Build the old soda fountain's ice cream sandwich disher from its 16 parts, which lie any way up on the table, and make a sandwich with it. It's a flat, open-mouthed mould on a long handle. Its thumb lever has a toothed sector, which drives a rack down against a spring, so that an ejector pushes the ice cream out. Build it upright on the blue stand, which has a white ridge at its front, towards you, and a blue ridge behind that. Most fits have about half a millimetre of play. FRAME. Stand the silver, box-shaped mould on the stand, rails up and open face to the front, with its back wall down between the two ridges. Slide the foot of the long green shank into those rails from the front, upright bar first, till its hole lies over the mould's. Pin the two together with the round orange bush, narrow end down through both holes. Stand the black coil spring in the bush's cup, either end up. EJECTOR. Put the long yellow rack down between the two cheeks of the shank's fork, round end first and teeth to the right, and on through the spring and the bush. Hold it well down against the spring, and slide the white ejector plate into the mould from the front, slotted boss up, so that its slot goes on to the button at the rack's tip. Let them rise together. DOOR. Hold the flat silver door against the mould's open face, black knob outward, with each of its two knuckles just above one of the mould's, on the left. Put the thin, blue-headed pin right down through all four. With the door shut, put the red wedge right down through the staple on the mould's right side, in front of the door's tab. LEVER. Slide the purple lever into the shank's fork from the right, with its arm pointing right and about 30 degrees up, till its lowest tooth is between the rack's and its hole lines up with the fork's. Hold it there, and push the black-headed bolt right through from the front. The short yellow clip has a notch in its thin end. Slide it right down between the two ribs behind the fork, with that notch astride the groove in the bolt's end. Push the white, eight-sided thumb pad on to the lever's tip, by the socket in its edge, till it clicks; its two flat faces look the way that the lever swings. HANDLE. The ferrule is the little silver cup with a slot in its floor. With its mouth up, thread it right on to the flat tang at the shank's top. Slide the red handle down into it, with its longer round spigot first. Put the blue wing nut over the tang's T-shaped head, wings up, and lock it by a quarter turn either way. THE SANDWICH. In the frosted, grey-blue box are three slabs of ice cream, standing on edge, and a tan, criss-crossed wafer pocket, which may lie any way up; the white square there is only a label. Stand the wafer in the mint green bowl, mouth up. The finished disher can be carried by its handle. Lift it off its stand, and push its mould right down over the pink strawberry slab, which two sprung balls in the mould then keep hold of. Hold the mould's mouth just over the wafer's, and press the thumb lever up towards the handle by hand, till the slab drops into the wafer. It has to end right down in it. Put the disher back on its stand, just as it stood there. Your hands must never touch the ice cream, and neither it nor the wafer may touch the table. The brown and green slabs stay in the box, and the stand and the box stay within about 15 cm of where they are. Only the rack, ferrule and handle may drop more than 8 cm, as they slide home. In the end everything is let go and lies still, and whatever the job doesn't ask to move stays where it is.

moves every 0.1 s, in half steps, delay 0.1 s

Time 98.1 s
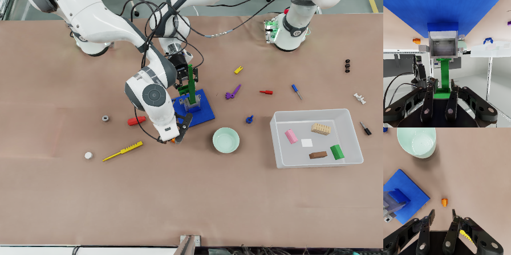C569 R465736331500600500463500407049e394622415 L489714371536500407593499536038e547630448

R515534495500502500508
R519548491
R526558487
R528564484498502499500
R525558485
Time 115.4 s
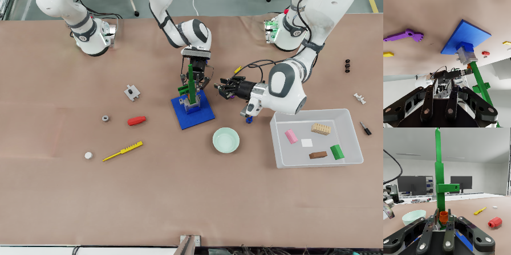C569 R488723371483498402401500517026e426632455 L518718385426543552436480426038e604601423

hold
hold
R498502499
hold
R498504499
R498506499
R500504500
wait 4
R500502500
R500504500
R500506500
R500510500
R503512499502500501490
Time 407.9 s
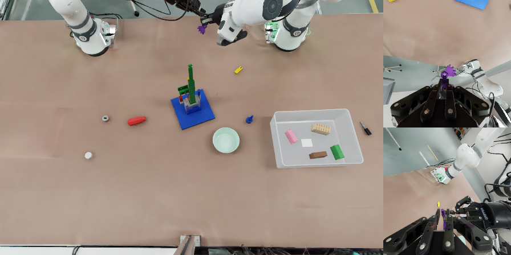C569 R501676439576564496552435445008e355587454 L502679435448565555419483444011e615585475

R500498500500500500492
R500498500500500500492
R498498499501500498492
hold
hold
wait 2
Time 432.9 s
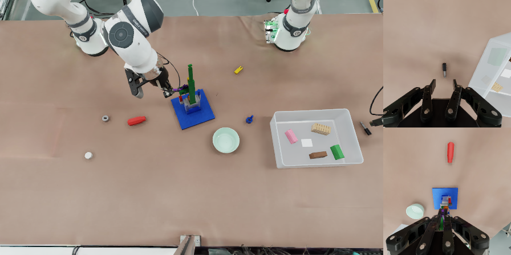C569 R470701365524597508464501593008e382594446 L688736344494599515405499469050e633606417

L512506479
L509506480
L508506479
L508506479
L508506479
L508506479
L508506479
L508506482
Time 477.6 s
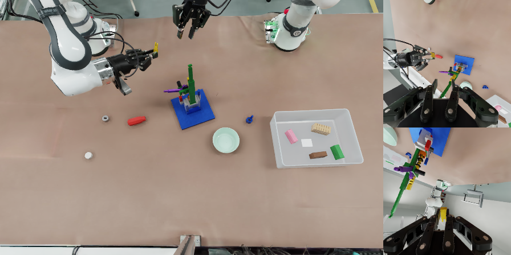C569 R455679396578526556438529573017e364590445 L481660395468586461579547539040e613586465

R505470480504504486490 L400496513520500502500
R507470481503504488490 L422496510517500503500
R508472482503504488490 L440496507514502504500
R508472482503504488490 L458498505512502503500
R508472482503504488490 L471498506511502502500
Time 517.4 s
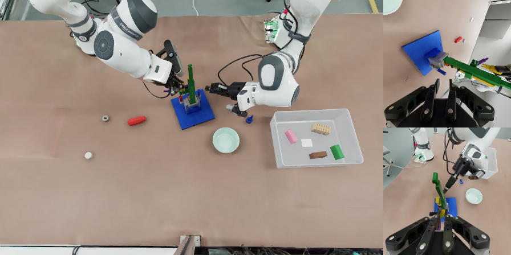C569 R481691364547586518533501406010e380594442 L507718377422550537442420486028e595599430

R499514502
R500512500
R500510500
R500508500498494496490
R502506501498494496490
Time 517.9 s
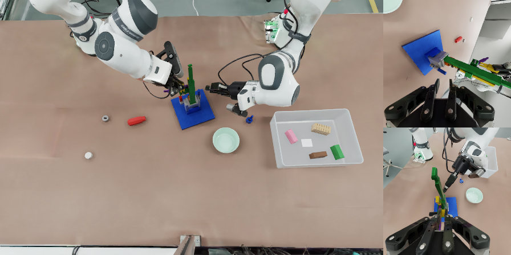C569 R481692365547586518532502405010e380594442 L508717377422550537442420486028e595599430

R500506500498494496490
R501506498497494498490
R499506497498494499490
R498506499498494499490
R498506499498494499490
R498506499498494499490
R498506499498494499490
R498506499498494499490
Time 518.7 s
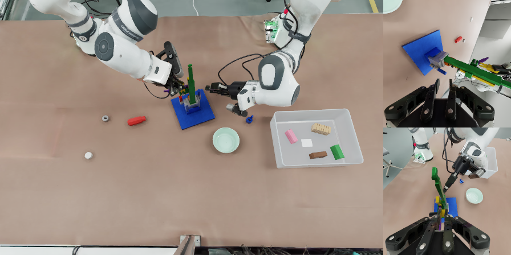C569 R481692365548586518533501405010e380595442 L508717377422550537442420486028e595599430

R498506499
R501504498
hold
hold
hold
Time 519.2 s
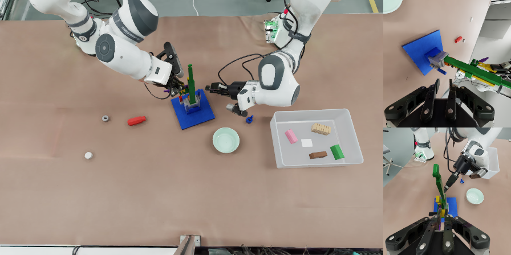C569 R481693365547586518535501406010e380595442 L508717377422550537442420486028e595599430

hold
hold
hold
hold
hold
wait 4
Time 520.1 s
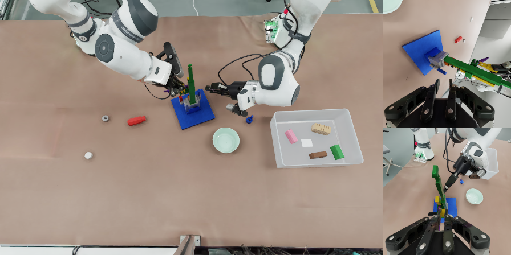C569 R481693365548586518535500406010e380595442 L508717377422550537442420486028e595599430

hold
R499502502
R499504502
R499506502
R499508502
R499508502
R499508502
R499508502
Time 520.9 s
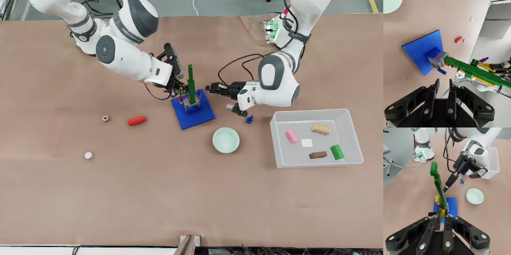C569 R481694365548586519535501406010e380595441 L508717377422550537442420486028e595599430

R497508501499500497490
R497506501
R497504501
R498504503
R498504503
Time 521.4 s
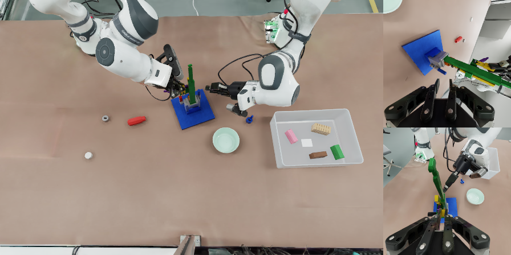C569 R481695364548585519535501406010e381595441 L507717377422550537442420486028e595599430

R498504503
R498504503
hold
hold
hold
R499496502
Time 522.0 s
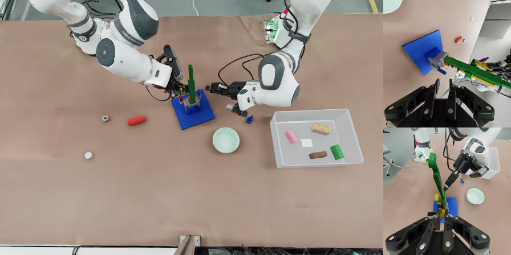C569 R481696365548585519535501406010e380595441 L508717377422550537442420486028e595599430

R499494502
R499494502
R499494502
R499494502
R499494502
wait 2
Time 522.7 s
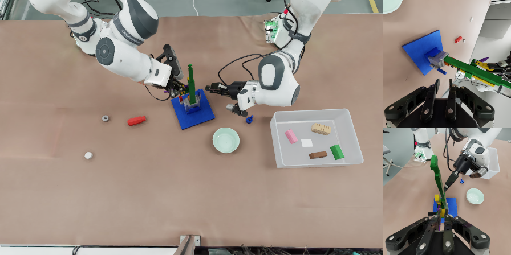C569 R481695365549585518535500406010e380595441 L508717377422550537442420486028e595599430

hold
R498504499
R498504499
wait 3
R501504498
R501506498
R501510498
R501512498
R501516498
R501518498501498498490
R501520498
R502522497
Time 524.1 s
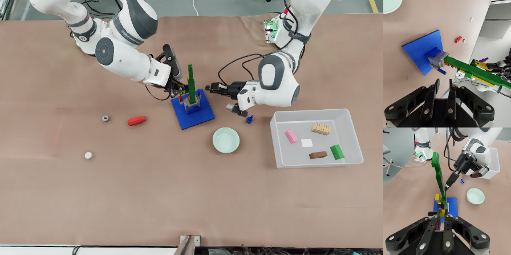C569 R481696366549585519535500406010e380595442 L508717377422550537442420486028e595599430

R503520495
R504520493
R505518491
R505516491
R505514491
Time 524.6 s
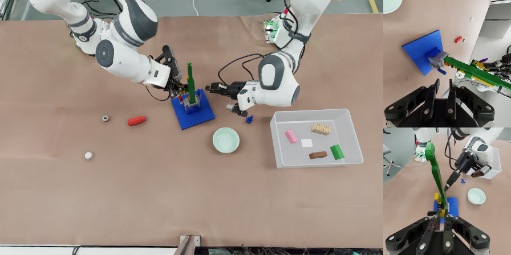C569 R481698366549585519535501406010e380595441 L508717377422550537442420486028e595599430

R505512491
R505512491
R504510493
R506506494
R505504496
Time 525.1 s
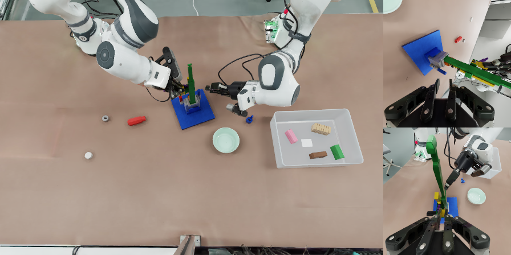C569 R481699365550585519535500406010e381595441 L508717377422550537442420486028e595599430

R505504496
R504504498
R504504498
R504504498
R504504498
R504504498
R504504498
R504504498
R503504499
R503504499
R502504501
R502504501
R501504503
R502504501500500500514
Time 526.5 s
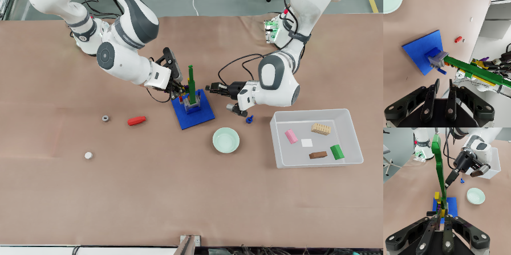C569 R481699365550585519535500406010e381596440 L508717377422550537442420486028e595599430

R500502500500500500514
R500502500500500500514
R500500500500500500505
R501494498
R501490498
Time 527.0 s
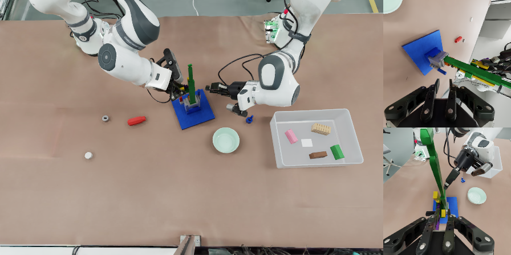C569 R481700365549585519535501406023e382596440 L508717377422550537442420486028e595599430

R501488498
R501488498
R501488498
R501488498
R501490498
R498492499
R497494501
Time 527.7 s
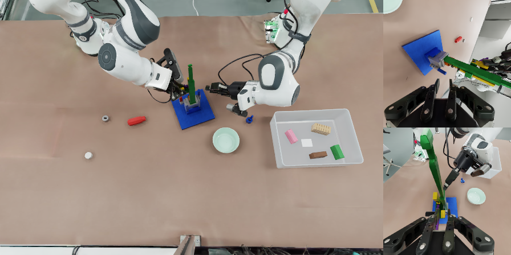C569 R482699364549585519535500406023e382596440 L508717377422550537442420486028e595599430

R496496502
R496496502
R496496502
R496496502
R496496502
R496496502
R496496502
R496496502
R496496502
R498498503
R497500505
R497502505
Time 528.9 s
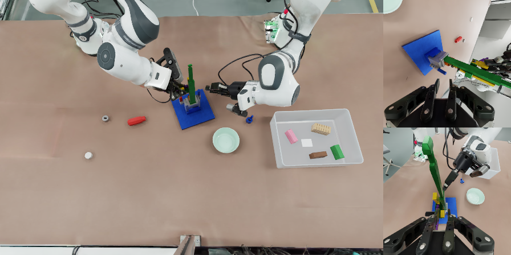C569 R482699364550585518535500406023e381596440 L508717377422550537442420486028e595599430

R497502505
R495504504
R494498503
R492494502
R483480497
R473468495502502501500
R458460489507510504500
R445456484512518507500
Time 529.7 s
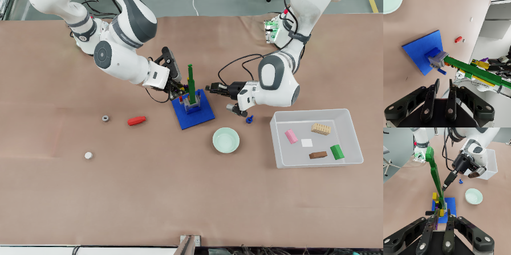C569 R480695362551584518534499406023e379595441 L507718377422550537442420486028e595599430

R432464474520530509500
R425476470524538514500
R417488463529546517506
R413496458533552519506
R400504446541566522511
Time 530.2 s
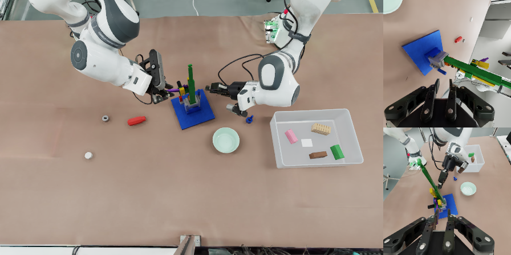C569 R469689355553583517510514401029e375593441 L507718377422550537442420486028e595599430

R385510435546576525505
R367522419554590527512
R356532410560600528507
R351550403565604531513
R351566398568606531506
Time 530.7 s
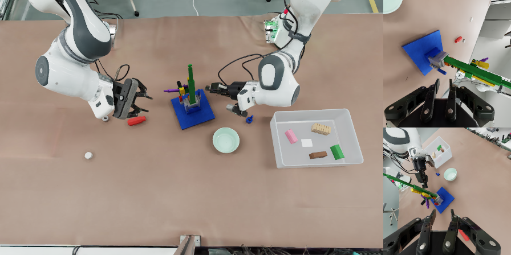C569 R445690341553583514453543423042e371594438 L507718377422550537442420486028e595599430

R356582394565606531512
R361592393565604531507
R367598399556590526512
R371600401550578522506
R372602402535554516506
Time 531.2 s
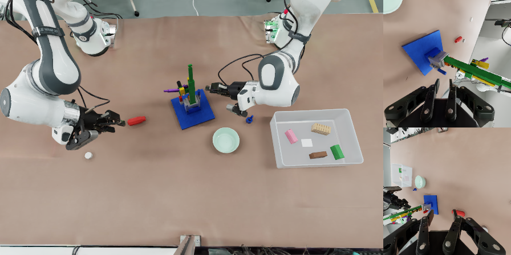C569 R416705324550586513415551487060e371601426 L507718377422550537442420486028e595599430

R370604405526536511500
R368604409517518507500
R366604412510510506500
R370600417507502504500
R373598423
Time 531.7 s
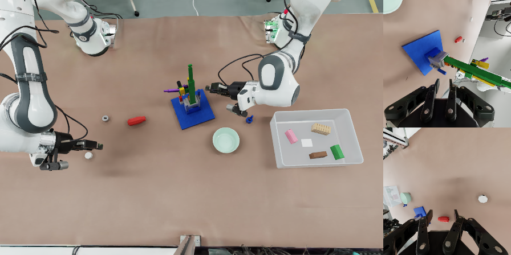C569 R389723310549586513413548507060e368613410 L507718377422550537442420486028e595599430

R385588432
R395580438502494501500
R417566449502494501500
R434554459502494501500
R455542469502494501500
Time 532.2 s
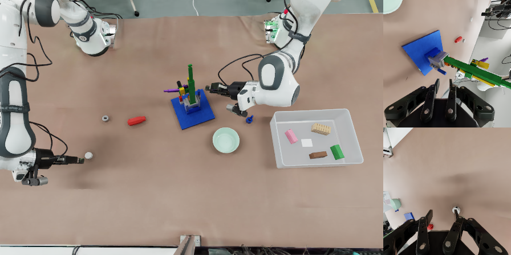C569 R368736300549586513413548507060e361626399 L507717377422550537442420486028e595599430

R469532475502494501500
R479526481503494502500
R483524485503494502500
R488522488503494502500
R489520491
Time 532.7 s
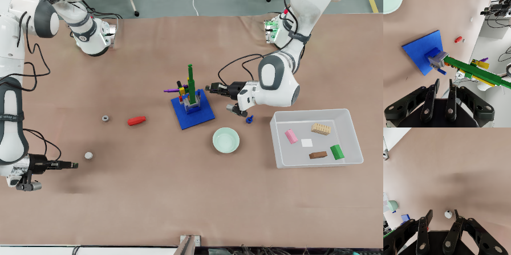C569 R362739297549586513413548507060e357632395 L507717377422550537442420486028e595599430

R494518494
R498516496
R499514497
R500514500
R498514499
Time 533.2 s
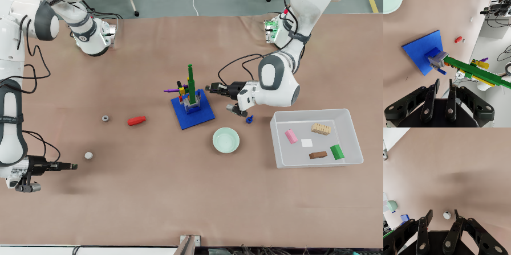C569 R362739297549586514413548506060e357633395 L507717377422550537442420486028e595599430

R497512501
R497510501
R497508501
R497508501
R497508501
R496508500
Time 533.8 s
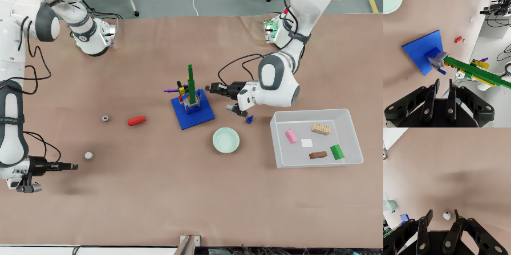C569 R362740297549586515413548506060e357635394 L507717377422550537442420486028e595599430

R496508500
R495504501
R495502501
R495500501
R495500501
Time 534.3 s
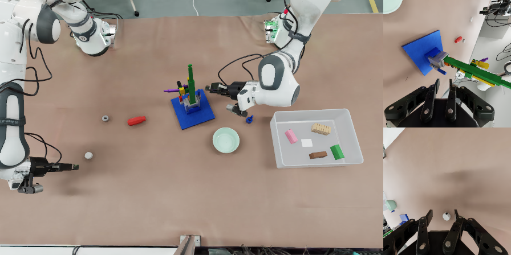C569 R362741296548586515413548506060e357635394 L507717377422550537442420486028e595599430

R495500501
R495500501
R496500502
R495500504
R495500504
R495500504
R497500505503512502500
R498500508507524504500
R504498516514554504500
R510494522521582503500
R516488532527608505495
R520480544533622508495
R524476554535630507493
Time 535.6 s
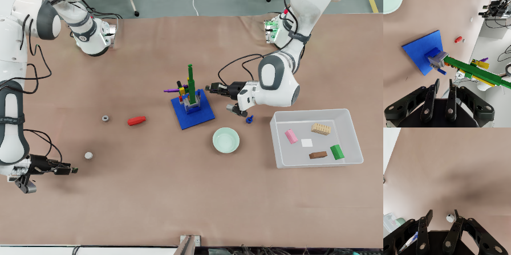C569 R362742296551586503425542551055e360630397 L507717377422550537442420486028e595599430

R526476559535632507500
R524478563534628506500
R521480563532626505500
R516482563530620504500
R513484561528616503500
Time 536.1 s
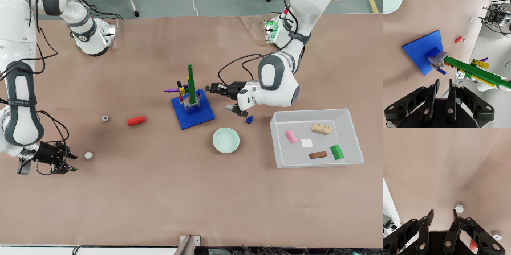C569 R365740301541590485484523596053e370617407 L507717377422550537442420486028e595599430

R510484557527606502500
R509486552524600503500
R505486547521590501500
R504488544520582502500
R501488542517572503500
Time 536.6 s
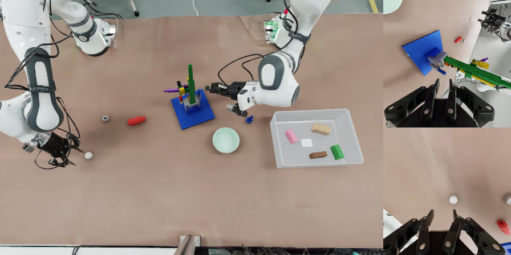C569 R368738306528594479542508590053e379612414 L507717377422550537442420486028e595599430

R499488541517566503500
R497490540514556504500
R496490539513548505500
R492492537510538506500
R491492534509532505500
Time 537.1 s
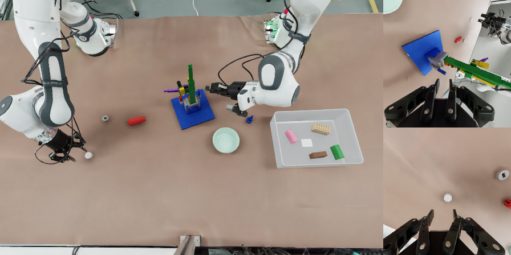C569 R369738309521595479570501572053e383611418 L507717377422550537442420486028e595599430

R491492532507524504500
R490494529506520506500
R491494527504516505500
R492496525504512505500
R492496525501510505500
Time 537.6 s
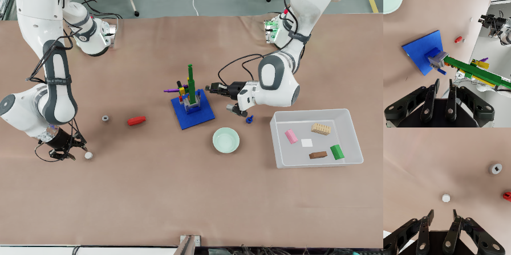C569 R369737310519596479576499565053e385611419 L507717377422550537442420486028e595599430

R490496524501508505500
R490496524501506505500
R492496525501506505500
R492496525501506505500
R492496525501506505500
R493496524501506505500
R491496523501506505500
R497494521
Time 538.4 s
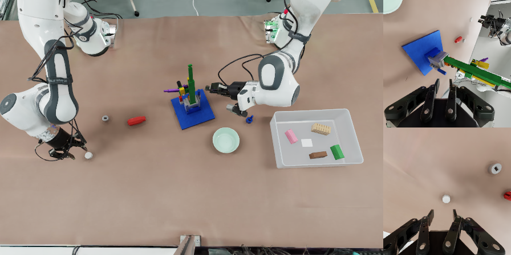C569 R369738310517596479578500563053e385611419 L507717377422550537442420486028e595599430

R496492519
R497492517
R497492517
R497492517
R500492516
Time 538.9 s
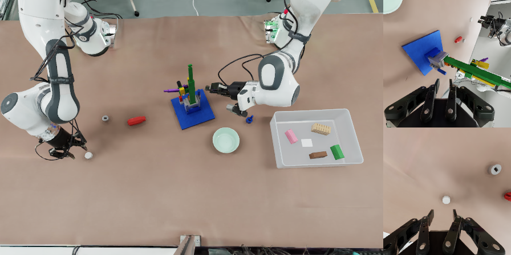C569 R368738311516597479578500562053e386610420 L507717377422550537442420486028e595599430

R500494512
R500496507
R498498503
hold
hold
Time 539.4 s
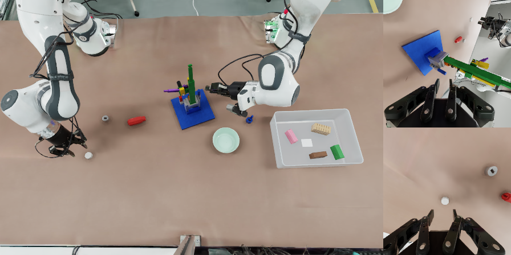C569 R368737313516597479579500562053e385609421 L507717377422550537442420486028e595599430

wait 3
R500508500500500500508
R500516500500500500508
R502536501500502500507
R502554501
R504570498498504499500
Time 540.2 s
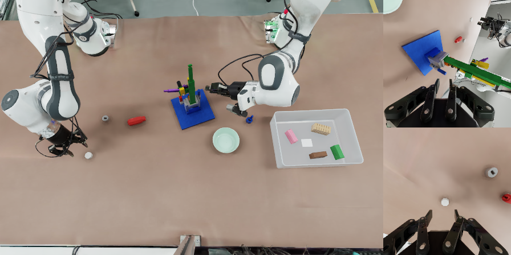C569 R368738314515597480579500562061e385610421 L507717377422550537442420486028e595599430

R501580494
R497578489
R496572486
R498558480
R500548477
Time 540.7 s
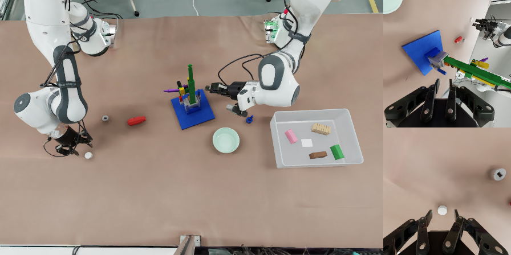C569 R368749317514597481580500559061e387613418 L507717377422550537442420486028e595599430

R502536473
R502530473
R503526476
R502522478
R502522478
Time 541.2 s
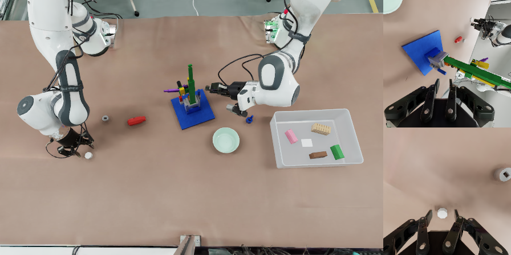C569 R368751316514597481580500559061e387615416 L507717377422550537442420486028e595599430

R502522478
R502522478
R501522479
R501522479
R499520481
R500516484
R502514485
R504512486
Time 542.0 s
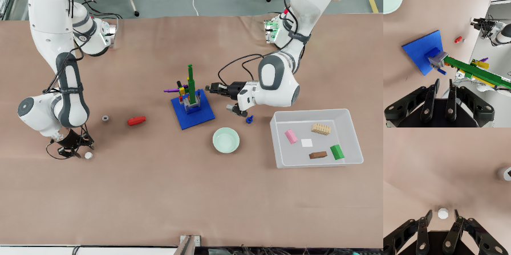C569 R368752315514597480580500560061e387616415 L507717377422550537442420486028e595599430

R504512486
R503512488
R503514488
R503514488
R503514488
R501512487
R501512487
R500512488
R501510491
R501508491
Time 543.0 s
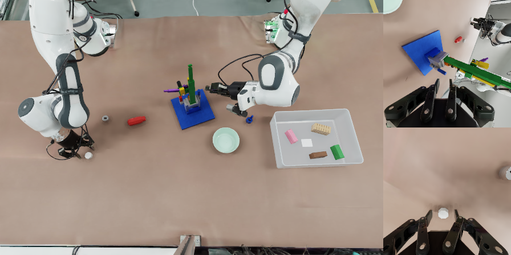C569 R368753314515597479580500560061e387617415 L507717377422550537442420486028e595599430

R500506493
R501506494
R500504496
R500504496
R500504496
R500504496
R500504496
R500504496
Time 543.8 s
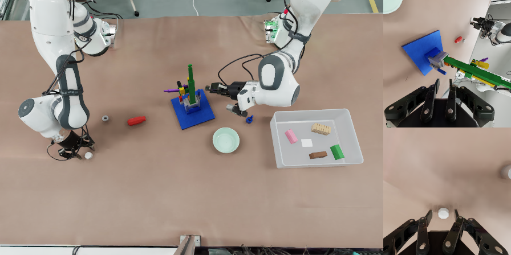C569 R369753314515597479580500560061e387617414 L507717377422550537442420486028e595599430

R499502497
hold
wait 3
R502502501500502500500
R502504501
R503506499
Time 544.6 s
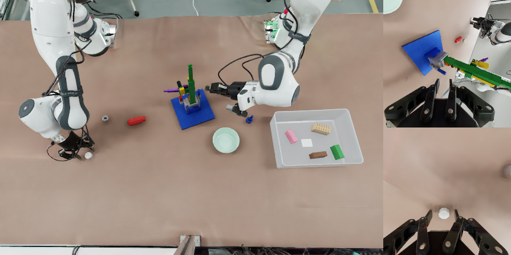C569 R369754313516596479580500560061e387618414 L507717377422550537442420486028e595599430

R501506498
R499506497
R499504497
R498504499500502500460
R498502499500502500460
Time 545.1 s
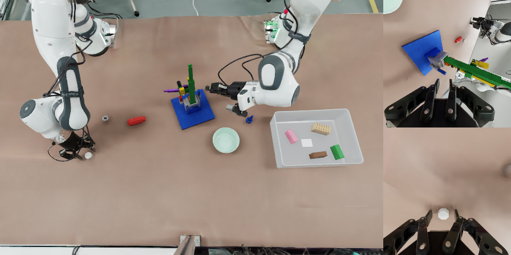C569 R369755313516596479580500560060e388618413 L507717377422550537442420486028e595599430

R498502499500502500460
R498500499499502502460
R500500500499500502471
R500500500500500500471
R500500500500500500471
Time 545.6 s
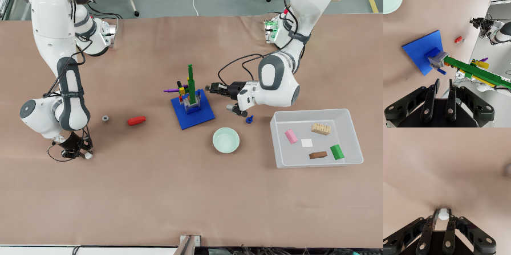C569 R369755313515596478580500560029e388618413 L507717377422550537442420486028e595599430

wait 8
L502492501498504499500
L504484505497508498500
L510466511491518495500
L517448515486526492500
L523426520481536489500
L525410524478540487500
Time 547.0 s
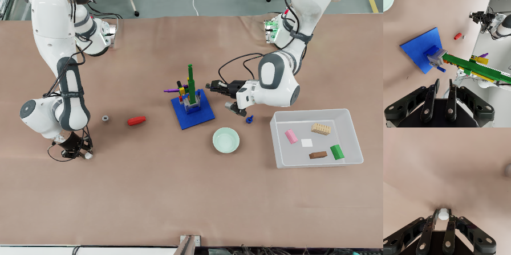C569 R369755313515596478580500560029e388618413 L509714379426553543441420496028e596598432

L527400530472548484500
L527396532469552482500
L524398535466560480500
L520402537464564479500
L512412535464564479500
